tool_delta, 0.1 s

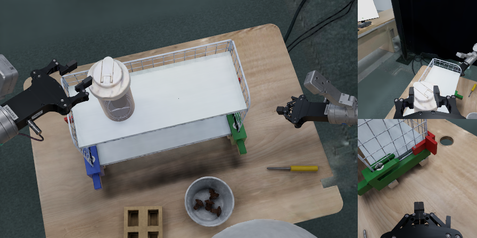R 276 1126 395, -78 57 23, 36 12 93, 0. L -176 701 309, 69 28 67, 70 0 -72, 35. Camera 1217, 0 95 31, 100 0 0

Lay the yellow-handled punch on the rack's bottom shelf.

R455477472507501490500 L500500500500500500499
